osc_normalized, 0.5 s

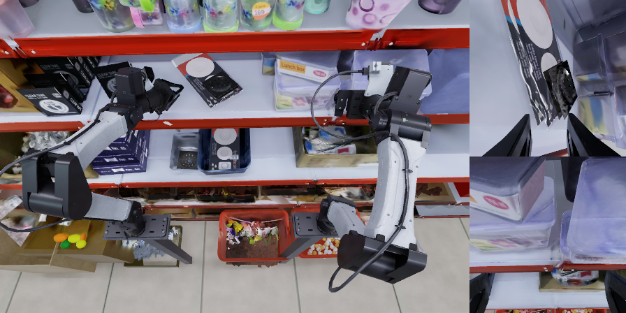R 270 -349 509, 84 2 -55, 1 -100 -2, 98. L 393 170 419, 73 -53 -43, 9 -55 83, 32. Camera -199 -26 1024, 49 1 -87, -1 -100 -2

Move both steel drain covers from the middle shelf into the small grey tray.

[0.000, 0.000, 0.000, 0.000, 0.000, 0.000, -1.00, 0.152, -0.271, -0.112, -0.262, 0.171, -0.018, 0.37]
